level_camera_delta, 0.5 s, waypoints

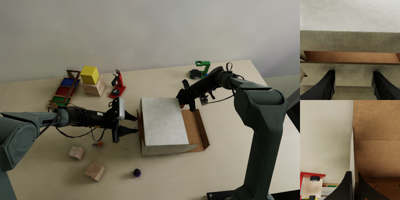R 115 652 435, -69 72 -6, 10 1 -100, 3. L -64 627 313, 86 50 10, 11 2 -99, 47. Camera 723, 0 82 57, 100 0 0

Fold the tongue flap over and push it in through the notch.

R500500500500500500497 L508502501500500499498
